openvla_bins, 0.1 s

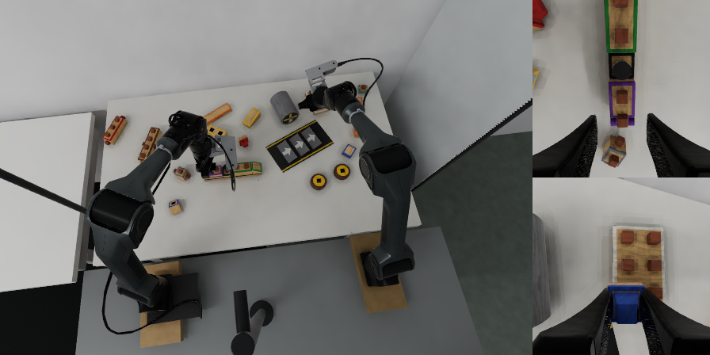R 175 -255 1016, 3 -7 100, 94 -33 -5, 30. L -173 -42 891, 2 37 93, 12 92 -37, 49. Camera 908, -2 -37 -93

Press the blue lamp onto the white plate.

128 128 129 128 128 128 0 128 128 128 128 128 128 133
